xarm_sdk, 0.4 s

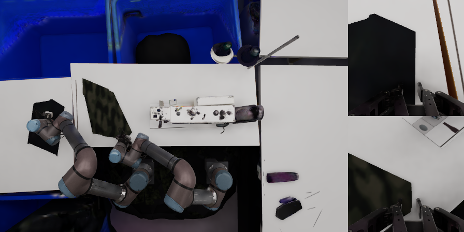R 265 389 24, 30 -4 -95, -62 -76 -16, 35. L 367 887 18, 0 0 -100, -15 -99 0, 35. Camera 400 56 1696, 1 -1 -100, -1 -100 1
right.set_servo_cartesian([264.8, 389.5, 24.2, -170.5, -14.7, -41.7])
right.set_gripper_position(336)
left.set_servo_cartesian([366.9, 886.8, 18.3, 179.8, 0.0, -8.7])
left.set_gripper_position(337)

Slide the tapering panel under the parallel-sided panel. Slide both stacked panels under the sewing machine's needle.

right.set_servo_cartesian([262.2, 390.0, 22.5, -170.5, -14.7, -41.7])
right.set_gripper_position(337)
left.set_servo_cartesian([369.5, 885.6, 13.7, 179.8, 0.1, -8.8])
left.set_gripper_position(338)
